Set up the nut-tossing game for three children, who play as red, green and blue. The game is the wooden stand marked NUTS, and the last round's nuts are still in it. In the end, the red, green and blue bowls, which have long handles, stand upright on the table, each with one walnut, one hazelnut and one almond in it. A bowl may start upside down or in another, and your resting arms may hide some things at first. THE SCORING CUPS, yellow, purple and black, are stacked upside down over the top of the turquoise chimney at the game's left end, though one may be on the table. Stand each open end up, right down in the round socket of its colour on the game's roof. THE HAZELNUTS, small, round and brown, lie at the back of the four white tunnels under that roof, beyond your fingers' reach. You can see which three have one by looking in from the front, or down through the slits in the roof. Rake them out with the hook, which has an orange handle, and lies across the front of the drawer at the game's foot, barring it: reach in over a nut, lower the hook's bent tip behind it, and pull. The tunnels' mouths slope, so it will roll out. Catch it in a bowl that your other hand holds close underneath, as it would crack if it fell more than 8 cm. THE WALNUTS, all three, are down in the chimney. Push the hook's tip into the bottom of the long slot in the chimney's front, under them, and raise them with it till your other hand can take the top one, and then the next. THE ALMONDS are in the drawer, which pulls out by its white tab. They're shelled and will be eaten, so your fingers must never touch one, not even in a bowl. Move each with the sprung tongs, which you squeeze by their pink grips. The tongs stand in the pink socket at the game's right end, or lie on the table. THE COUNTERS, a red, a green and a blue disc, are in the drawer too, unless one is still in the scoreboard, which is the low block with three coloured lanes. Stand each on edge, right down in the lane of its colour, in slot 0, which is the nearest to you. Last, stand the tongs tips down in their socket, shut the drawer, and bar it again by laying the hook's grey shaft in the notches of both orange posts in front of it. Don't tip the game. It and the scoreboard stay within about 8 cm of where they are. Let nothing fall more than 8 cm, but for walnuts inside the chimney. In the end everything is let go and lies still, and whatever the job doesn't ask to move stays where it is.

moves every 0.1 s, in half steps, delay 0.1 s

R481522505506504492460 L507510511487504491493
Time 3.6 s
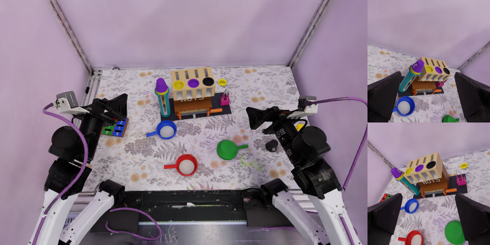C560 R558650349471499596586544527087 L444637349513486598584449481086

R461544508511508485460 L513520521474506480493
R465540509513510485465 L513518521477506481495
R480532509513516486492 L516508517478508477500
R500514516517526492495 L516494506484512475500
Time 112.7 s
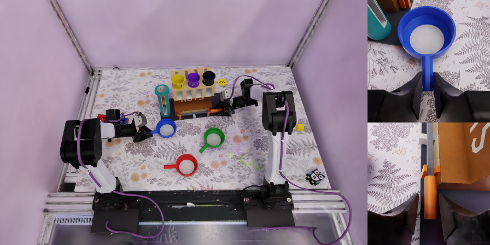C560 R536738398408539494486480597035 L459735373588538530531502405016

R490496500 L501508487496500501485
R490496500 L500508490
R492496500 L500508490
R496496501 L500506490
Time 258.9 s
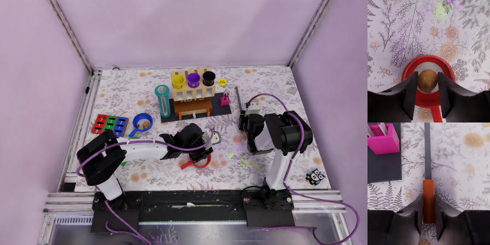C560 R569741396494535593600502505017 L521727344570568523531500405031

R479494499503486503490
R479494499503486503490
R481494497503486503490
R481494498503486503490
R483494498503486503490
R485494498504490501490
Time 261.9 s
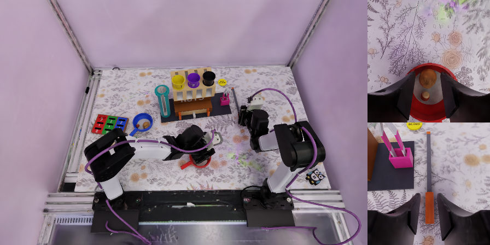C560 R566729396488532594599504512029 L524732345572565524531501405040

R500508502 L489528490498500507500
R501504504 L494520493
R501500504 L499508496
R499498504
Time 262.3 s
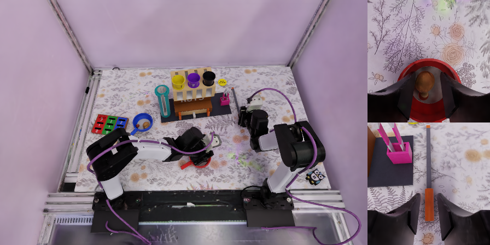C560 R566730395488534593599504512029 L522735344570568523531500405039

L496470501500498502500
L490440502499494504500
L490436502499494504500
R500496502 L499420521505480495500
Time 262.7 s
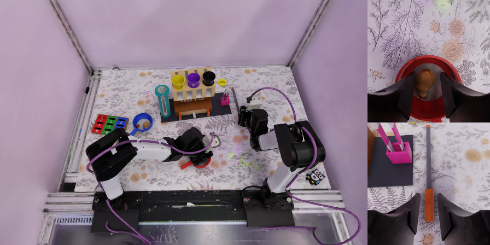C560 R566730395488534593599504512029 L520734343568570522531499405039

R500496502 L509418537511466487500
L503438547512452489500
L500448551512444489500
L499450554514440488500
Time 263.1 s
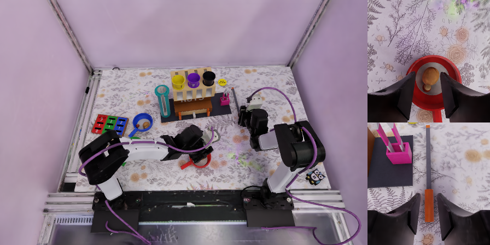C560 R566730396488534593599503511029 L519729346564569534546501411039

L500448558517438486500
L498446560519436483500
L498444560519436483500
L497448563519436483500
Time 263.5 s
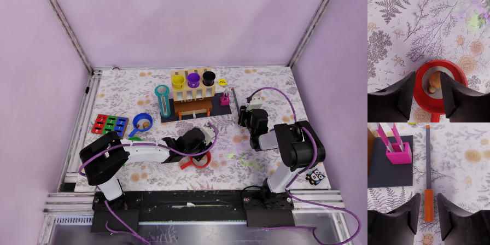C560 R567730396488534593599503511029 L518728350556566551565504424039

L497450565519434485500
L496456569517436486500
L495464571518436487500
L488472575516436488500
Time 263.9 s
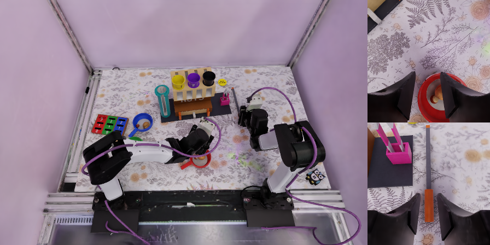C560 R567730396488534593599503511029 L517725357541559570584504446039

L484478578516434490500
L478486586517434492500
L471490593517434492500
L464498604515434494500
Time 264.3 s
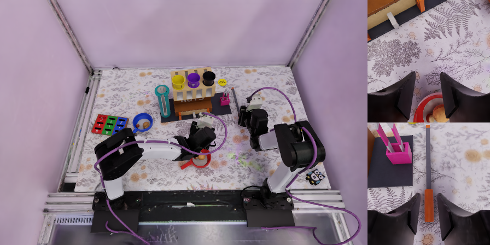C560 R567730396488534593599503511029 L517726366524553581595502470039

L459502603515438494500
L464498589513446495500
L469498574512456497500
L474494562510464500500
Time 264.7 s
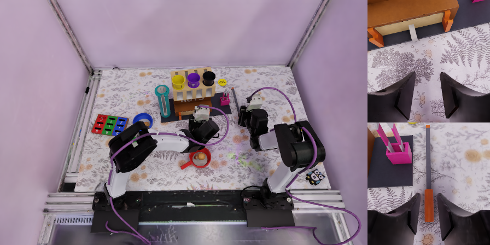C560 R567730396488534593599503511029 L513730377505550586600500494039

L478492555510472500500
L477492549509476502500
L477492543507478502500
L483488541509480502500
